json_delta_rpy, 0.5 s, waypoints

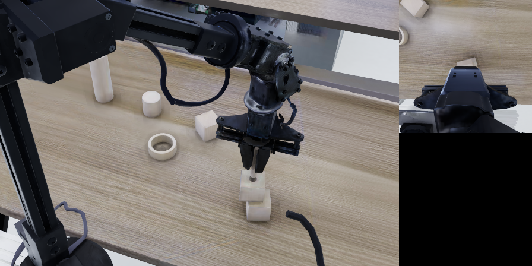R 227 -135 93, 0 1 -100, 3 -100 -1, 8. Camera -193 -205 567, 66 23 -71, 32 -95 0

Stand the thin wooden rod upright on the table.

{"arm": {"position": {"x": 2.0, "y": 63.4, "z": 6.9}, "rotation": {"roll": -0.7, "pitch": -0.8, "yaw": 0.1}, "grip": 0.00}}
